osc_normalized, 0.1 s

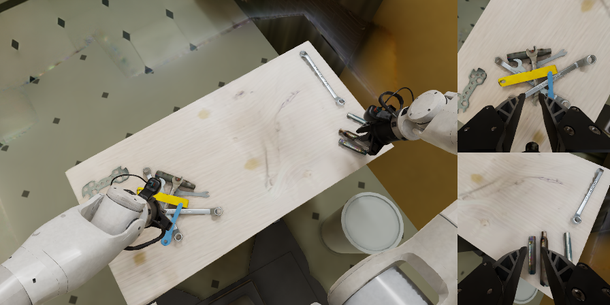R 267 -543 77, 35 20 -92, 50 -87 0, 27. L 386 43 86, 14 -19 -97, -87 -49 -3, 25. Camera 158 -44 972, 28 -17 -95, -53 -85 0

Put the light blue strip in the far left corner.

[-0.004, 0.001, 0.015, 0.000, 0.000, 0.000, 0.33, -0.045, -0.038, -0.069, -0.028, -0.008, 0.047, 0.42]
